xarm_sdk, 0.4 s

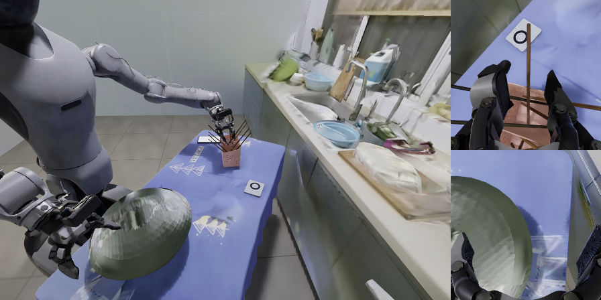R 451 -254 223, 79 9 -61, 13 -99 3, 121. L 519 413 191, 66 -54 -52, -72 -65 -24, 37. Camera 829 -367 706, -32 76 -57, 92 39 0
right.set_servo_cartesian([451.4, -254.1, 223.1, 177.5, -52.7, 9.6])
right.set_gripper_position(850)
left.set_servo_cartesian([519.4, 412.9, 190.5, -154.7, -55.1, -69.4])
left.set_gripper_position(261)

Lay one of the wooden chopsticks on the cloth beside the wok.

left.set_servo_cartesian([548.6, 388.8, 169.8, -155.2, -55.0, -69.4])
left.set_gripper_position(220)
